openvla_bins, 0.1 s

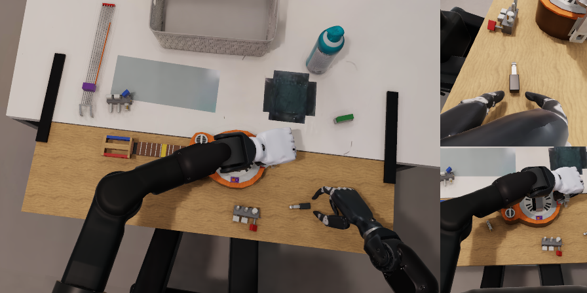R 247 154 1003, -72 18 67, -5 -98 21, 29, tips -16 94 168, -16 146 178, -33 104 137, -39 104 115, -53 104 115. L 136 35 962, -4 47 88, 99 -8 8, 16, tips 42 111 146, 41 157 144, 50 116 106, 63 116 91, 86 113 82. Camera 1038, 0 -20 -98

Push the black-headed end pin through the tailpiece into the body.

128 128 128 128 128 128 104 128 128 128 128 128 128 128 128 128 128 128 128 128 128 128 127 129 130 130 128 129 0 128 128 128 128 128 128 128 128 128 128 128 128 128 128 128
